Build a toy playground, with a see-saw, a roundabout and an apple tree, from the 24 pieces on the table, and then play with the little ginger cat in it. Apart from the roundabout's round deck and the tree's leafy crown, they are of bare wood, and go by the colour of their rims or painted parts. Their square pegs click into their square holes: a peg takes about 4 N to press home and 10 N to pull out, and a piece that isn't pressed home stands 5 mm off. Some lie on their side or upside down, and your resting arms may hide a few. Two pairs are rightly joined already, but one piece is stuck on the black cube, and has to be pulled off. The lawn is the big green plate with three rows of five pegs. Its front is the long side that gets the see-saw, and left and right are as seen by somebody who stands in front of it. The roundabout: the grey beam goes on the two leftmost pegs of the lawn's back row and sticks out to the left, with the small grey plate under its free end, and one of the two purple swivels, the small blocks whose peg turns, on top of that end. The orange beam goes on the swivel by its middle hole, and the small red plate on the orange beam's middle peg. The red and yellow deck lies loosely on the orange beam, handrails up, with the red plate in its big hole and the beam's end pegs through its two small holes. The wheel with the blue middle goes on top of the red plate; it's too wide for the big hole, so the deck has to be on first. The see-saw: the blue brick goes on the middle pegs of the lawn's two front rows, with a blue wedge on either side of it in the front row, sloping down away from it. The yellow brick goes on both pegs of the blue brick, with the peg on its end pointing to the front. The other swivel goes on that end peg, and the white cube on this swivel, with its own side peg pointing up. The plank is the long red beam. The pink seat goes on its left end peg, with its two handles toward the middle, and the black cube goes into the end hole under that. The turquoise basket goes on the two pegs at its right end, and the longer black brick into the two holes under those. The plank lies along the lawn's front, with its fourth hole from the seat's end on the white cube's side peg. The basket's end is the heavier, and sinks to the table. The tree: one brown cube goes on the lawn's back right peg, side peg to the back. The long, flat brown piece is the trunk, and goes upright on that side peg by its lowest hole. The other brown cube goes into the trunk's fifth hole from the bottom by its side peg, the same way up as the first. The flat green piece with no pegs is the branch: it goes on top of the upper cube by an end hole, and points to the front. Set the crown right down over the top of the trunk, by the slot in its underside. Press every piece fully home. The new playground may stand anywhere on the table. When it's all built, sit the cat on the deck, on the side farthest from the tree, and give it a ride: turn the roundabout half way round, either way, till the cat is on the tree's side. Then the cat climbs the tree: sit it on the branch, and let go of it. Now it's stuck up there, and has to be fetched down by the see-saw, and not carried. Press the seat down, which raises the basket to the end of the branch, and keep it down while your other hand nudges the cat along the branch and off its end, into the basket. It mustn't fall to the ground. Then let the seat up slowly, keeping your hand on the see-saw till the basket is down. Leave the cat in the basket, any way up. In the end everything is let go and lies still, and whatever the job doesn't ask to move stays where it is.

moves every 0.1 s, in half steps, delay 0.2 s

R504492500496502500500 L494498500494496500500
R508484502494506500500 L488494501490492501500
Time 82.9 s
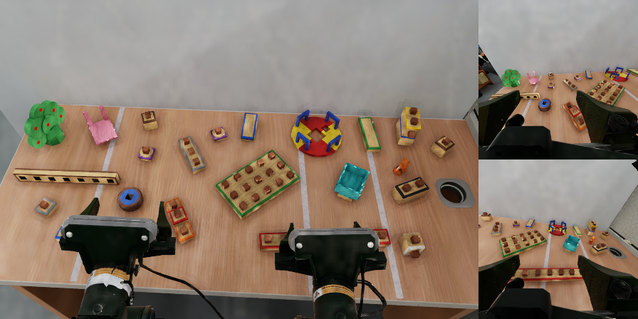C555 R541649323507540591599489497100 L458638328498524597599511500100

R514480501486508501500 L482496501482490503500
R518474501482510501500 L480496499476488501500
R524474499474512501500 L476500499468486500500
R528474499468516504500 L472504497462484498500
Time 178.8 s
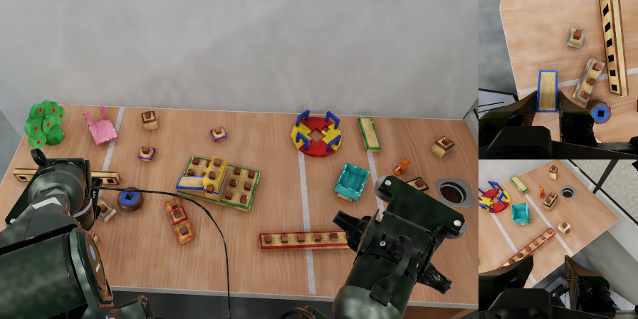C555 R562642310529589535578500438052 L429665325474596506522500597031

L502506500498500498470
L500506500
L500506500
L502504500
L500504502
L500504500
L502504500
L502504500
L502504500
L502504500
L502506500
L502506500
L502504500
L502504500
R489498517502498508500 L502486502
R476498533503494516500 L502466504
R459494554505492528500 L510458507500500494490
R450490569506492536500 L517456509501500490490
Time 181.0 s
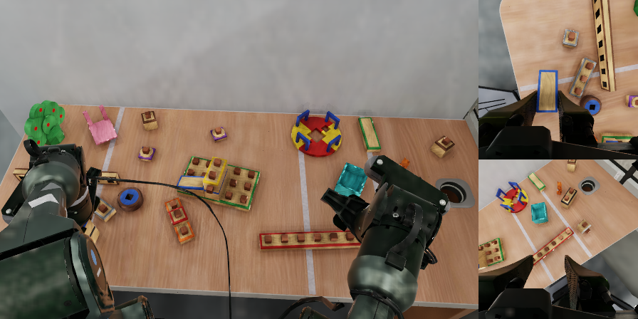C555 R554642320509592539580517442052 L431660328479598506523499597031

R451488557504494532500 L546472528507502474490
R445486561502494534500 L556476533508504470490
R451488555502494530500 L554478531509504472490
R449486557502496532500 L558478537510506467490
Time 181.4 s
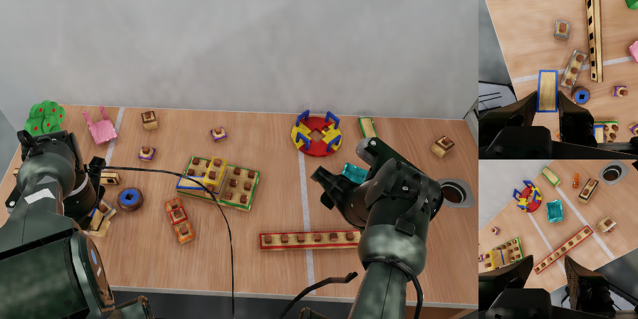C555 R546641329491591540577532444052 L436657332492599509523493597031

R443486559502496534500 L562474543512508465490
R449484555502496530500 L556476539510508469490
R445482557502496532500 L556472543512508469490
R443482561500496536500 L558470545514508467490
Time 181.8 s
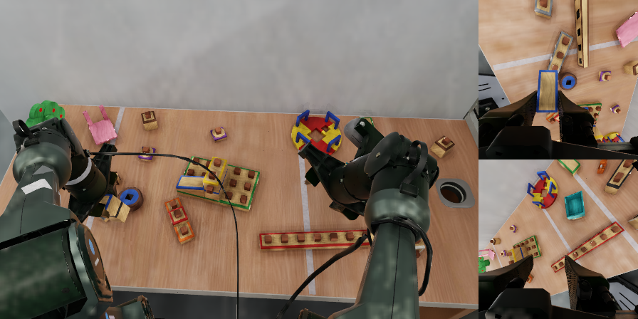C555 R537639338474588540571545446052 L445654338508599515523484596031

R447484555500496532500 L554470541514508469490
R445482555500496534500 L556466545516508469490
R441480559500496534500 L557462549518508467490
R447482555500496532500 L552464545519508471490
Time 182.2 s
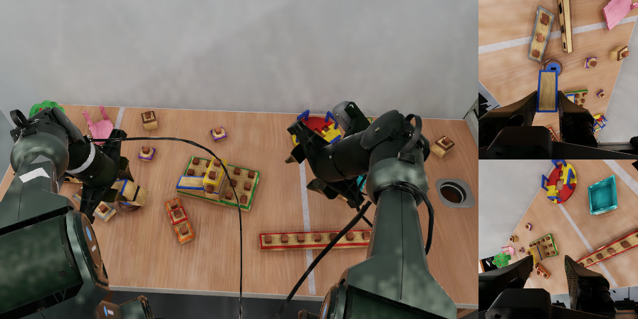C555 R529638346459582539562557446052 L452652345523595521523474594031

R443482557500496532500 L553460549520508469490
R439480559500498534500 L553458551522508469490
R445482553500498532500 L549458548521508471490
R443482557498498532500 L547454550523508471490
